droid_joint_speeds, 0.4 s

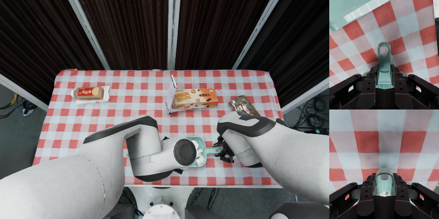R joints -5 7 -5 -156 45 148 -9, 352 -273 45, -3 37 -93, -100 -5 2, 30. L joints -23 5 -20 -148 34 144 -6, 325 -6 87, 15 27 -95, -93 38 -4, 20. Camera 188 -44 886, 39 1 -92, 3 -100 0

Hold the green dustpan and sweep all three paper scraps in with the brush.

[0.03, 0.00, 0.02, -0.01, -0.01, 0.05, 0.05, 1.00, -0.09, 0.23, 0.00, 0.11, 0.34, -0.23, -0.29, 1.00]
